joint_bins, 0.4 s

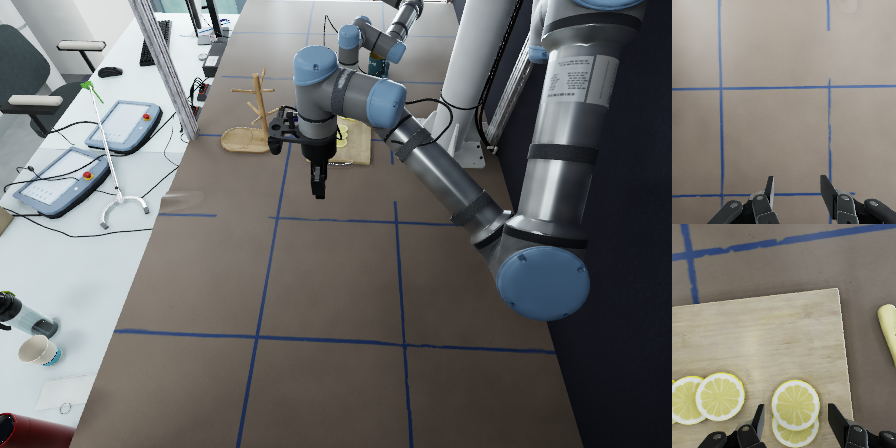R joints 27 -58 99 -90 107 79, 381 -126 47, 0 0 -100, -15 -99 0, 72. L joints -76 -95 -129 -61 -134 -20, 436 547 344, 0 0 -100, -2 -100 0, 56. Camera 379 1117 999, 2 -58 -82, -100 -4 0

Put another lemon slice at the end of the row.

127 128 126 130 128 128 209 128 128 128 128 128 128 162
